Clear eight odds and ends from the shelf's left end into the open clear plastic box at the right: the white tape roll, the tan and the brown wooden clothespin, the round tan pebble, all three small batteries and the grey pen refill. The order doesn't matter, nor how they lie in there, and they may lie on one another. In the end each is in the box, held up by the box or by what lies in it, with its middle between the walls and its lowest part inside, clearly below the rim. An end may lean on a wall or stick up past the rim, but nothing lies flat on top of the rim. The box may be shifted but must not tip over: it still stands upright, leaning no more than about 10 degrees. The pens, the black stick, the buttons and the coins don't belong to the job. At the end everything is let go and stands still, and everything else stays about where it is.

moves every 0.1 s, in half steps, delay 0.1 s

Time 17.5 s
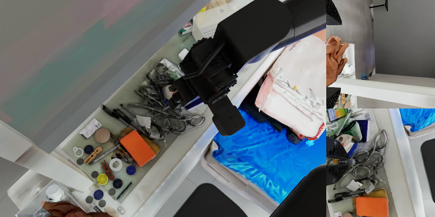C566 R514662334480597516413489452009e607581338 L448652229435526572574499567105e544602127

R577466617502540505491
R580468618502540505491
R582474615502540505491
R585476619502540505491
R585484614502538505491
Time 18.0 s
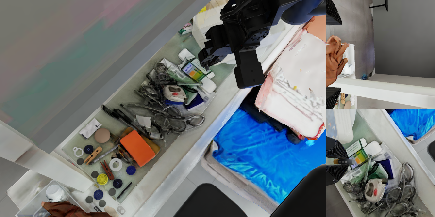C566 R532657359482596521403486481009e623574329 L448652229435526572574499567105e544602127

R587490615503540506491
R584508611502540508491e520474481
R581524612502540508491e507476492
R569554598501536503491
R548574582500534504491
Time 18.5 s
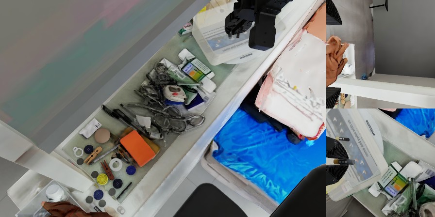C566 R553663390484594530404479517009e627572325 L448652229435526572574499567105e544602127

R520582555500522504491
R509580537499514502491
R498562520
R496544511
R497522505501500498514
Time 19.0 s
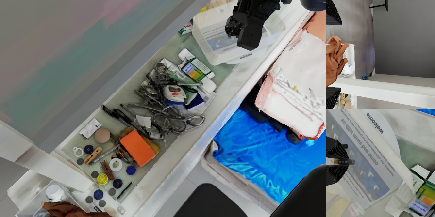C566 R554678397486594530406477525010e622576330 L448652229435526572574499567105e544602127

R499508502501500498513
R497500501502500501511
hold
hold
hold
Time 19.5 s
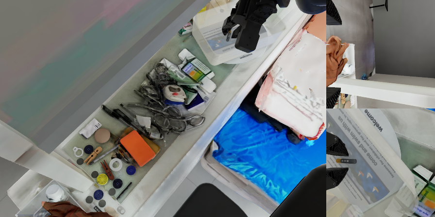C566 R554679397486594531406477525021e621576330 L448652229435526572574499567105e544602127

hold
hold
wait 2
R505484496
R508468491
R507440476501494498500
